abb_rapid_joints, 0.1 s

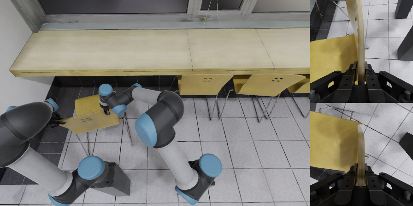R joints -136 -52 88 -139 -82 109, 413 326 64, 6 25 -96, -90 -41 -17, 11. L joints -137 -70 115 -120 -123 135, 338 611 63, 20 -56 -81, -98 -9 -17, 12. Camera -187 -21 1090, 54 0 -84, -2 -100 -1
T_ROB_R: MoveAbsJ [-136.2,-52.2,87.8,-138.6,-81.9,109.0], vmax, fine, tool0;
T_ROB_R: g_MoveTo 10.6;
T_ROB_L: MoveAbsJ [-137.4,-69.7,115.5,-119.6,-122.8,135.1], vmax, fine, tool0;
T_ROB_L: g_MoveTo 11.8;

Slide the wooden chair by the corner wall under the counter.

T_ROB_R: MoveAbsJ [-137.1,-52.6,88.4,-138.8,-81.8,108.5], vmax, fine, tool0;
T_ROB_R: g_MoveTo 0.0;
T_ROB_L: MoveAbsJ [-138.7,-69.9,115.9,-120.5,-123.1,134.0], vmax, fine, tool0;
T_ROB_L: g_MoveTo 0.0;
